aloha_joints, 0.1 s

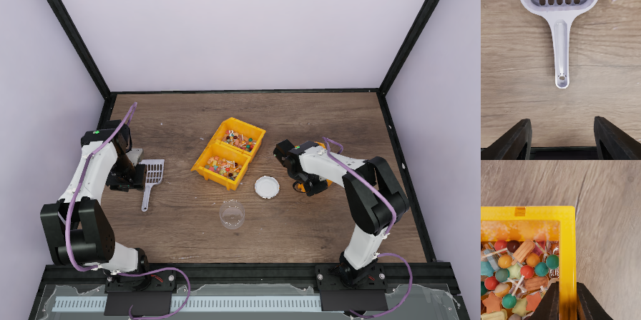R joints 30 101 62 -57 35 109, 285 -251 69, 19 -55 -82, -97 -24 -7, 10. L joints 5 85 67 -73 0 6, 240 332 135, -2 0 -100, 0 -100 0, 45. Camera -167 4 965, 52 1 -86, -1 -100 -1
[0.094, 1.485, 1.172, -1.274, -0.006, 0.108, 0.51, 0.521, 1.761, 1.078, -0.990, 0.604, 1.898, 0.11]

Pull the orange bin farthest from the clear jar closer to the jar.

[0.094, 1.485, 1.172, -1.274, -0.006, 0.108, 0.52, 0.522, 1.764, 1.080, -1.000, 0.603, 1.900, 0.00]
